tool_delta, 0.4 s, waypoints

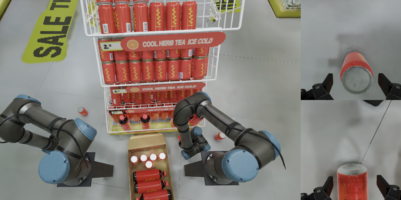R 320 1517 258, -14 98 -17, -92 -19 -34, 87. L -763 1461 347, -1 100 0, 71 1 -70, 88. Camera 1564, 0 91 42, 100 0 0

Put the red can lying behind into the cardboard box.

R498496519500500500486 L501502506500500500457
